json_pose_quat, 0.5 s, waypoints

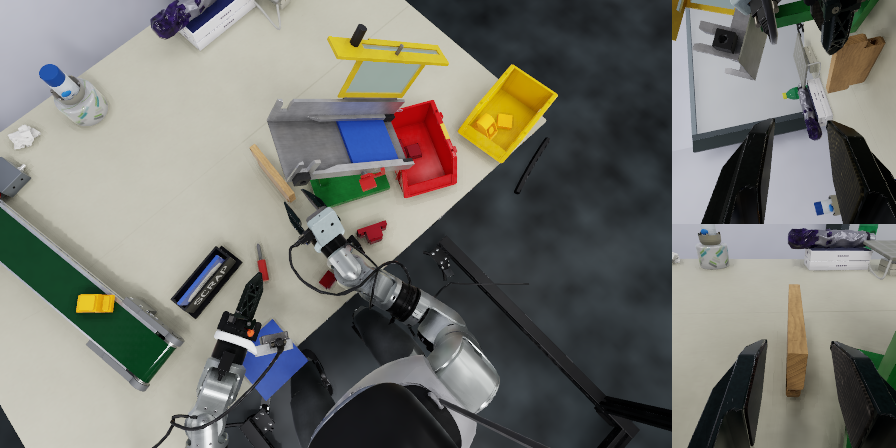R 377 -123 85, 100 3 -2, 3 -100 0, 37. L 283 17 148, 59 -80 -13, 10 23 -97, 29. Camera 136 -33 823, 21 -16 -96, -60 -80 0
{"right": {"position": [0.377, -0.123, 0.085], "rotation": [0.009, -0.714, -0.012, -0.700], "gripper": 0.037}, "left": {"position": [0.283, 0.017, 0.148], "rotation": [0.274, -0.154, 0.736, -0.599], "gripper": 0.029}}

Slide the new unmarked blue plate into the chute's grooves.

{"right": {"rotation": [0.008, -0.714, -0.011, -0.700], "gripper": 0.038}, "left": {"position": [0.235, 0.053, 0.130], "rotation": [0.278, -0.174, 0.712, -0.622], "gripper": 0.030}}
